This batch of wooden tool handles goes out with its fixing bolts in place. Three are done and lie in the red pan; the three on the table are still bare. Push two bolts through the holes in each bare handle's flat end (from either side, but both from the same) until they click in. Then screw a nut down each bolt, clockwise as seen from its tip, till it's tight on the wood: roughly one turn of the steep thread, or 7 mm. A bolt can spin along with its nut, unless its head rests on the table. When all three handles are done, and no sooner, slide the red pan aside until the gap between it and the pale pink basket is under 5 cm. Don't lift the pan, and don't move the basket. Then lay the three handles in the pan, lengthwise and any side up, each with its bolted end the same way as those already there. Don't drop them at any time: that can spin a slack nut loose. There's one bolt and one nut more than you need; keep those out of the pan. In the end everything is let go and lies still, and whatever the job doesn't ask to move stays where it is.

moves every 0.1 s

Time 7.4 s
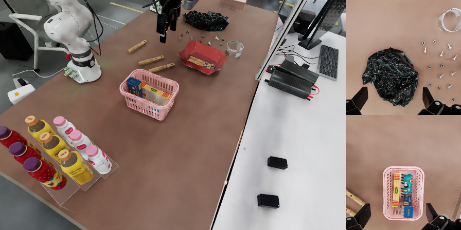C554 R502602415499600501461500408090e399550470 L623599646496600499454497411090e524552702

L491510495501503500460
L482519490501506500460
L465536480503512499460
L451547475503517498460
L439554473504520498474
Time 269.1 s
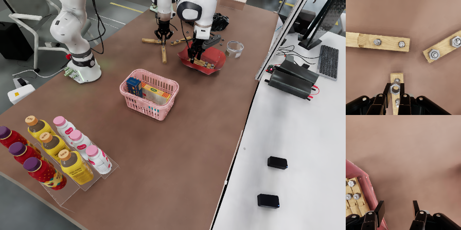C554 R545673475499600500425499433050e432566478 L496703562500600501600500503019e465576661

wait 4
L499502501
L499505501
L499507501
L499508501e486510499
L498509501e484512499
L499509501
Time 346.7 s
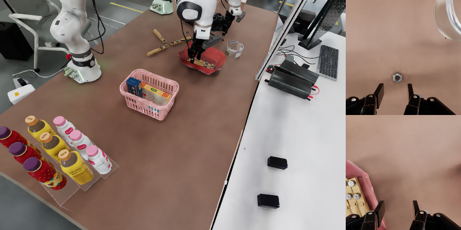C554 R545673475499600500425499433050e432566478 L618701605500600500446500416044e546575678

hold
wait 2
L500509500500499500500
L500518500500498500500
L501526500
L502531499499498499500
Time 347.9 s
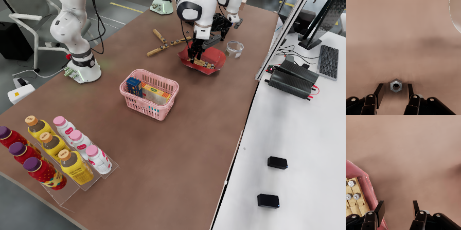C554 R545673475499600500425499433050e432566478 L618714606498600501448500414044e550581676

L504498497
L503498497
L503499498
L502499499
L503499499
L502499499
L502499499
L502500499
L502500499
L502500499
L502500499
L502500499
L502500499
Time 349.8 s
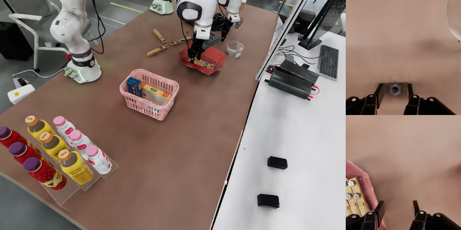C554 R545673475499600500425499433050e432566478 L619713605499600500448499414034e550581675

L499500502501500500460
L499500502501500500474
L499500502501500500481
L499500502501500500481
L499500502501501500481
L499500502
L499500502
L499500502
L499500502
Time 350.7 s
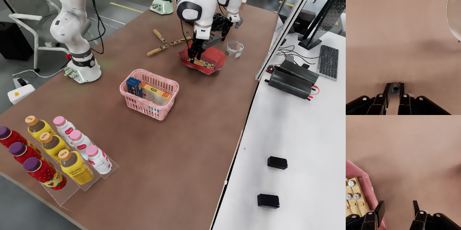C554 R545673475499600500425499433050e432566478 L619713605500600500449500414019e549580675

L498486502
L498471502500500500490
L476460500500491500490
L453451499500482500490
L426457498501474501490
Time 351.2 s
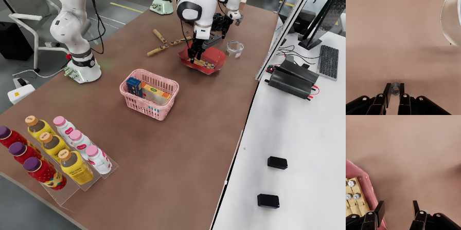C554 R545673475499600500425499433050e432566478 L615706603501600500457500410019e545576676

L406466499500469502490
L397475501500466502490
L397481503499464501490
L402484504498463501490
L405484505498463500490
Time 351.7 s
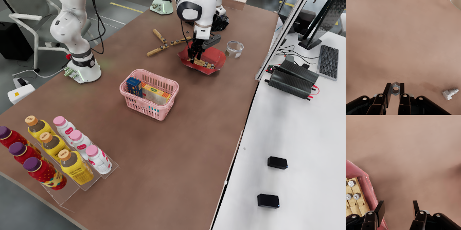C554 R545673475499600500425499433050e432566478 L579700599500600502499502400019e528563678

L408484504498463500490
L409483503498463500490
L409483502497463500490
L409483501497463500490
L409483500497463501490
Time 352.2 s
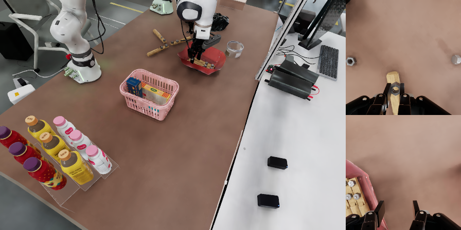C554 R545673475499600500425499433050e432566478 L545698597501600502545502411019e514556681

L408483500497464501490
L409483499497464501490
L410484499498464501490
L416484499498466501490
L422485499498468501490
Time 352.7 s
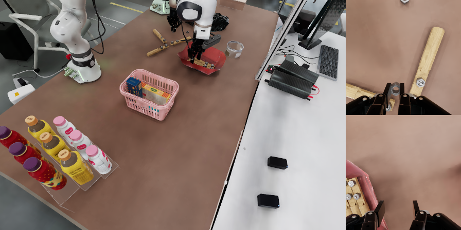C554 R545673475499600500425499433050e432566478 L511694594501600502579500439019e503553684

L434487500498472501490
L444488502498475501490
L460493503499481502490
L471498504499486501490
L485500504499491501490
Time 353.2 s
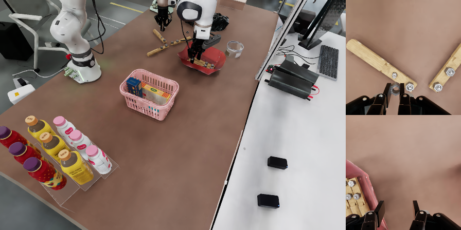C554 R545673475499600500425499433050e432566478 L493694593501600501592499461018e499552685

L492501504499495501490
L497500503499496501490
L500500501499497501490
L500499501499497501490
L499499500499497501490
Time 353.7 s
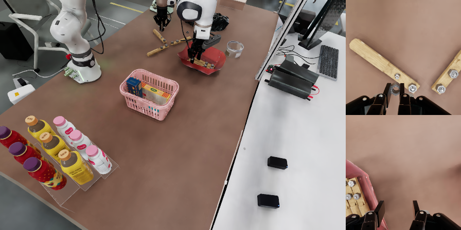C554 R545673475499600500425499433050e432566478 L492694594501600501593499462018e498552685

L498499500499497502490
L498499500499497502490
L498498500499497502490
L497498500
L497498500
L496498500
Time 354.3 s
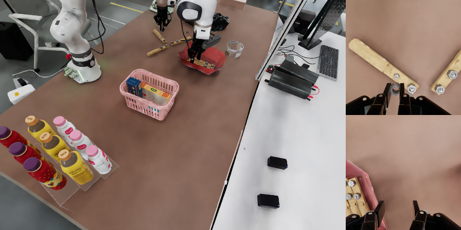C554 R545673475499600500425499433050e432566478 L492694594501600501593499464018e498552685

L496498500
L497499501
L497499501
L498499501
L498509502
L499519503
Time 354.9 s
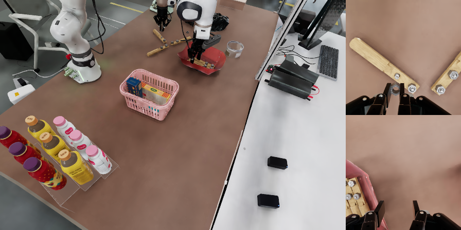C554 R545673475499600500425499433050e432566478 L492695594501600501593500464018e498553684

L499526503
L499529502
L499521501
L499512499
L499504498
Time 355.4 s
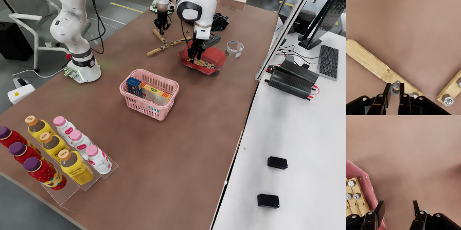C554 R545673475499600500425499433050e432566478 L492703595500600501593501465018e499555680

L500500498
L500498497
L500498497
L500498498
L500498498
L500498498
L500498498
L500498498
L500499498
hold
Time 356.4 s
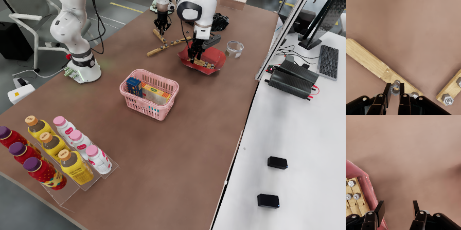C554 R545673475499600500425499433050e432566478 L492703595500600501594500465018e499555679

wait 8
L499501499
L499504499
L499506499
L499508499
L499510500e492504493
L499511500e491504492
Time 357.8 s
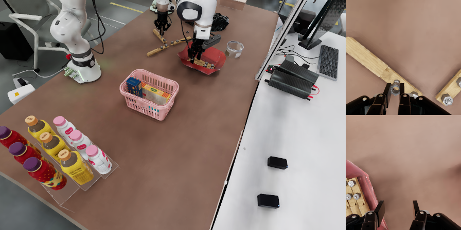C554 R545673475499600500425499433050e432566478 L492703594500600500594500467018e498555679

L499513500
L498513500500503500490
L500512503501504500490
L501511506501504499490
L501511509502504499490e490503496
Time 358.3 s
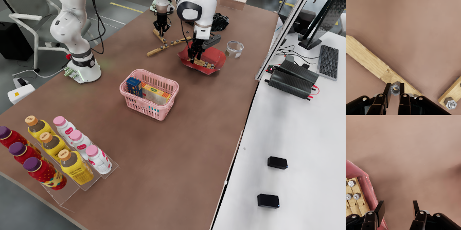C554 R545673475499600500425499433050e432566478 L491705594500600500595500468018e496556677

L500512511502504498490e487503496
L500513511502527499490
L501513510502550500490
L502513510503567501490
L503513509503574501490
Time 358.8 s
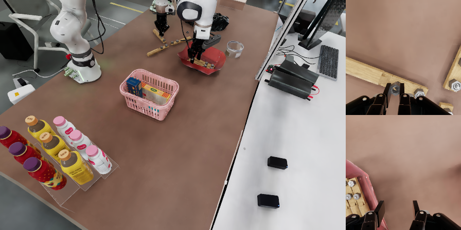C554 R545673475499600500425499433050e432566478 L491705595501600500572499431018e494556677

L502513509503578501490
L500513508503580500490
L500513508503581500490
L500512507503581500490
L501510505503580500490
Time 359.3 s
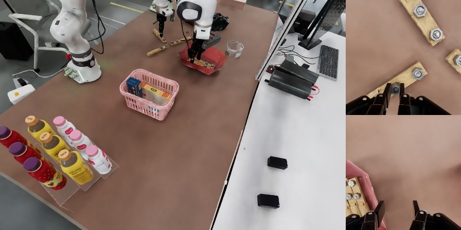C554 R545673475499600500425499433050e432566478 L491706596501600500483500401018e497556677

L501509503502580500490
L501509502502581500490
L501509502503581500490
L500509502503581500490
L500509501503580500490
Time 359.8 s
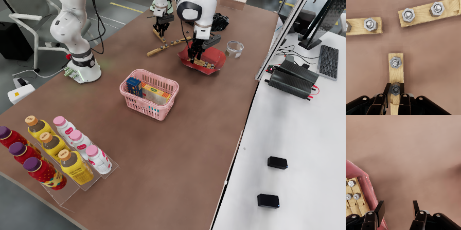C554 R545673475499600500425499433050e432566478 L491707596501600500408501460018e500556676

L500508501503580501490
L500508502503581501490
L500508502503581501490
L500508502503581500490
L499508503503580500490
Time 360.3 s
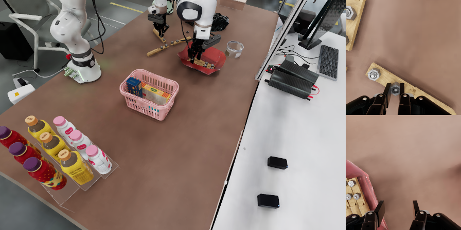C554 R545673475499600500425499433050e432566478 L491707596501600500417501555018e504557676

L499508503503580501490
L500508504504580501490
L500508504504581501490
L501508504503581501490
L501508504503581501490
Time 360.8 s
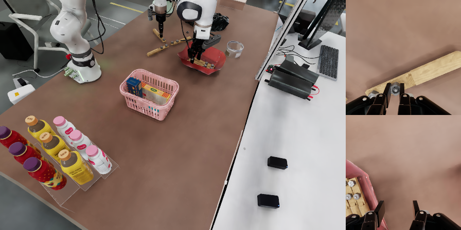C554 R545673475499600500425499433050e432566478 L490707596502600500501500600018e509558676

L501508505503580501490
L501507505503580501490
L501507505503580501490
L502507505504580501490e537512497
L502507505504580501490e540514497
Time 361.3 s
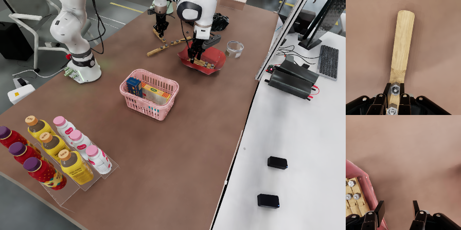C554 R545673475499600500425499433050e432566478 L491708596503600499584498554018e516559676

L502507504504580502490
L502507503504580502490
L502507503504580502490
L502507503504558502490e552526499
L501507503503534502490e544522499
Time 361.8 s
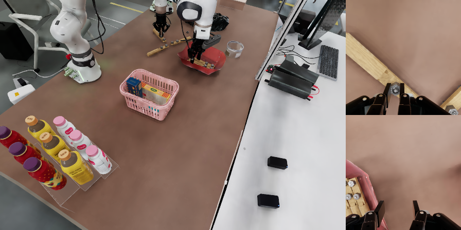C554 R545673475499600500425499433050e432566478 L491708596503600500595497470018e526563677

L501506502503517503490
L501506503502510502490
L501506503502508502490
L501506503502507501490
L501506503502507502490
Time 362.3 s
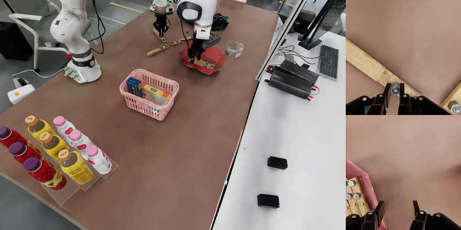C554 R545673475499600500425499433050e432566478 L491708596503600500593498464018e530564677

L501506503502507502490
L501506503502506502490
L501506503502506502490
L501506503502506502490
L501506503502506502490
L501506503502506502490
L500502502501502502525
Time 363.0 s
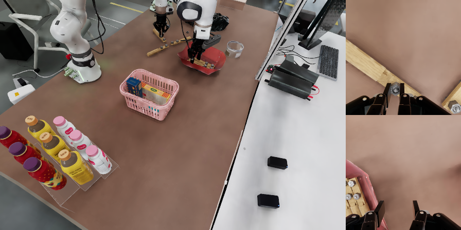C554 R545673475499600500425499433050e432566478 L491708596503600500593498463018e530565677

L500498501500498503525
L500498501500498503525e523510505
L499498501500498503516e522510505
L499485500500496502500
L499472500499492501500
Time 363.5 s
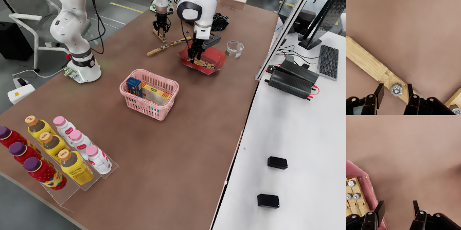C554 R545673475499600500425499433050e432566478 L491707597500600501595500469043e533566678

L501472499499472500500e506492520
L502477501500453499500e494488516
L505486503501439498500
L505491504501433498500
L507492503501431497500
